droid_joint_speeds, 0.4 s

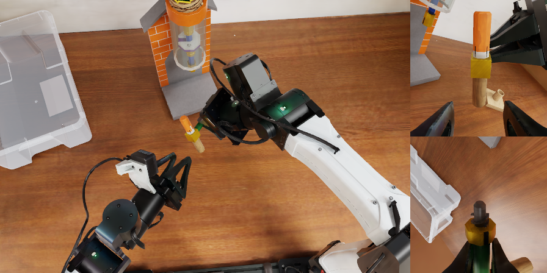R joints 30 90 82 -47 -19 76, 321 5 229, 30 56 -77, -54 -57 -62, 14. L joints -40 37 16 13 -4 -32, 238 64 223, 79 -59 -15, -45 -73 52, 39. Camera 23 29 893, 37 -3 -93, -8 -100 0

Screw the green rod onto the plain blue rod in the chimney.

[0.13, 0.12, -0.23, 0.62, 0.40, -0.45, 1.00, 0.84, -0.02, 0.07, 0.00, 0.74, 0.42, 0.60]
